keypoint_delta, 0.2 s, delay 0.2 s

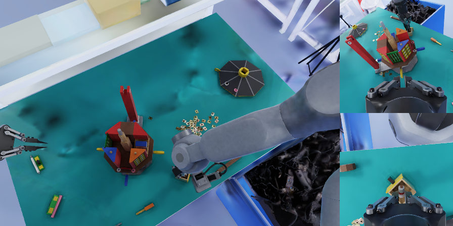R 50 873 198, -3 100 6, -89 0 -46, 12. L -365 661 228, 70 70 17, -10 32 -94, 10. Camera 906, 0 89 45, 100 0 0

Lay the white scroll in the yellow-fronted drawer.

R499508501488501495510501507 L500500500500498504500501496
